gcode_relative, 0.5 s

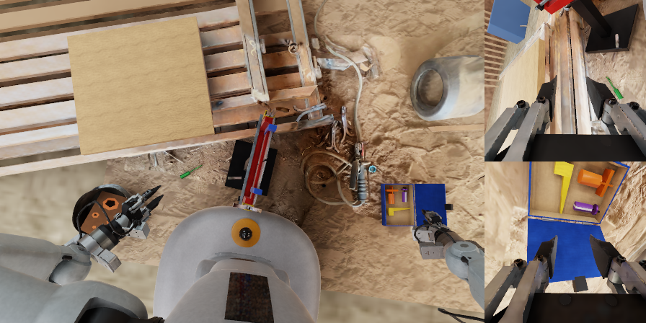R 236 -657 137, 35 -16 -92, 89 37 27, 41. L 203 284 348, 69 -49 -53, -66 -14 -74, 37. Camera 258 37 1233, 8 1 -100, 13 -99 0

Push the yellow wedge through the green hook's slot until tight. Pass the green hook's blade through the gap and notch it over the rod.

T1 G91 G1 X-2.7 Y6.9 Z-8.7 A-2.1 B2.2 C13.8 S35.8
T2 G91 G1 X-20.7 Y21.3 Z-64.6 A-3.2 B4.7 C6.8 S38.3
